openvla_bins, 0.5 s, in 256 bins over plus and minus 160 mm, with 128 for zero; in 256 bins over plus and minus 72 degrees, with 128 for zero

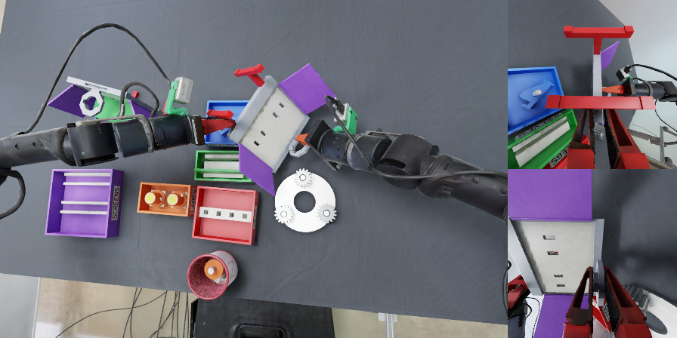R 107 -57 611, -52 -22 83, 67 51 55, 11. L -54 -90 555, 86 -24 45, 50 21 -84, 13. Camera 676, -19 -13 -97

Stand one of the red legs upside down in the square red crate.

128 128 128 128 128 129 0 117 122 122 128 126 127 0
